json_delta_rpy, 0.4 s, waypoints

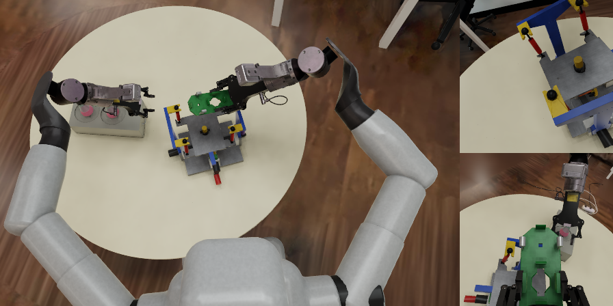R 494 -10 372, -1 88 -47, 95 15 27, 44. L 588 202 221, 17 -66 -73, -94 13 -33, 36. Camera 63 -4 1176, 33 -2 -94, -11 -99 -2

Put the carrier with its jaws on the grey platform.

{"right": {"position": {"x": 6.9, "y": 50.0, "z": -145.6}, "rotation": {"roll": -21.3, "pitch": 11.3, "yaw": -4.9}, "grip": 0.00}, "left": {"position": {"x": -0.1, "y": -0.2, "z": 0.0}}}
